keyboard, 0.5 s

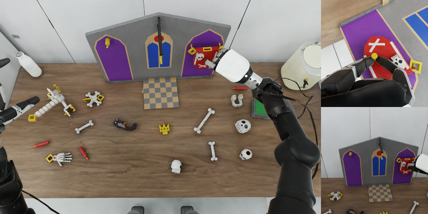R 187 672 481, -27 58 77, -89 -46 4, 3, tips -5 146 173, -4 168 169, -12 129 110, -34 125 105, -51 127 109. L -326 441 259, 84 10 54, -9 -95 31, 101, tips 60 89 168, 57 218 158, 41 131 105, 62 128 97, 78 128 96. Camera 849, 0 91 41, 100 0 0

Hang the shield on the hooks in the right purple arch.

R> a1 r2 w5 k1 e1 x3
